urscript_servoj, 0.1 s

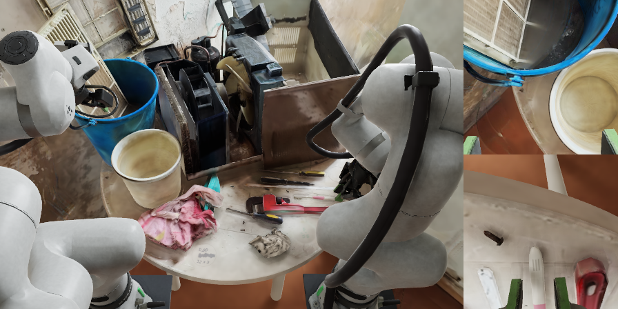R joints -23 1 10 -161 40 151 46, 326 -347 33, -2 32 -95, -100 7 4, 28. L joints 4 -63 5 -161 2 127 11, 353 356 393, 49 2 -87, -3 -100 -4, 91. Camera -373 -1 1083, 64 0 -77, -1 -100 0
servoj([-0.3969, 0.0240, 0.1696, -2.8145, 0.6919, 2.6413, 0.8047]) # right
rq_move(176) # right
servoj([0.0741, -1.1003, 0.0918, -2.8039, 0.0426, 2.2196, 0.1878]) # left
rq_move(0) # left

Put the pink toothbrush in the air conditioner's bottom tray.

servoj([-0.4416, 0.0559, 0.1355, -2.7822, 0.7740, 2.5852, 0.6585]) # right
rq_move(175) # right
